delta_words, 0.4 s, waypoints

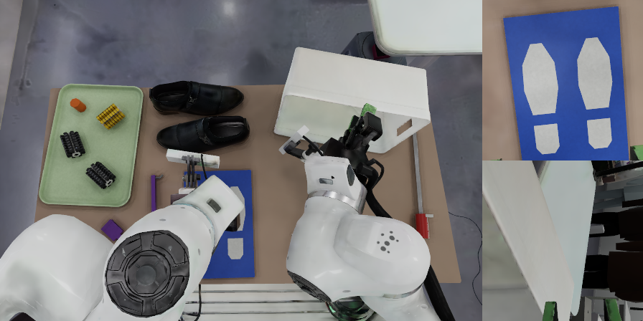R 240 535 216, 42 28 86, 23 -95 20, 36. L -75 593 28, 0 98 17, 100 0 2, 82. Camera 847, 0 97 23, 100 0 0

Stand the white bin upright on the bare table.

R right 10 down 68 away 16 tipaway 5 ccw 6 tipright 11 L right 0
